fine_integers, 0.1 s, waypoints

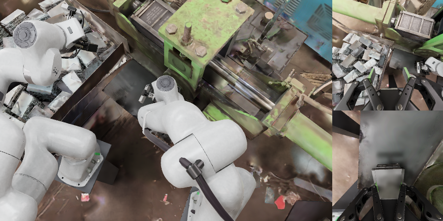R 311 24 30, 0 -1 -100, 100 0 0, 57. L 347 363 389, 47 -2 -88, 1 -100 3, 88. Camera -65 -118 1379, 27 10 -96, 36 -93 0
31139,2393,3043,22233,22161,-132,5675,34680,36347,38901,30249,294,7601,8758

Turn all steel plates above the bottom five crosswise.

31071,2396,2339,22178,22207,-62,1630,34680,36350,38904,30249,294,7602,8760
